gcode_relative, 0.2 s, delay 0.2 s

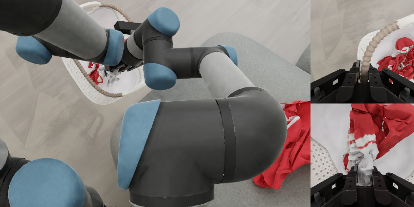R 365 515 -69, -33 44 -84, 79 -36 -50, 20. L 299 638 9, 6 25 -97, 95 -30 -2, 8. Camera 10 -2 812, 36 34 -87, 69 -73 0

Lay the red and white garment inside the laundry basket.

T1 G91 G1 X0.0 Y0.0 Z0.0 A-0.1 B0.1 C-0.1 S59.8
T2 G91 G1 X0.0 Y0.0 Z0.0 A0.0 B0.0 C0.0 S0.0
